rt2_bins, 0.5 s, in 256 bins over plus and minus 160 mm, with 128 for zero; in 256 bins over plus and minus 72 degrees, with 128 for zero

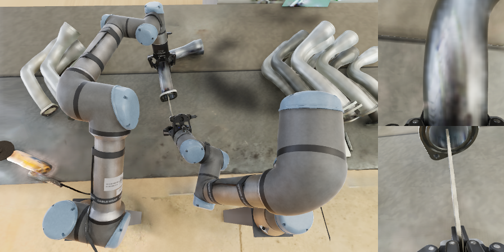R 397 28 78, 64 25 -72, 20 -97 -15, 6. L 707 85 95, -24 -5 -97, 15 -99 2, 58. Camera 1 -22 970, 40 -2 -91, -2 -100 2

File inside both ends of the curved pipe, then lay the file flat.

0 125 139 133 124 128 128 255 128 128 128 128 128 128 204
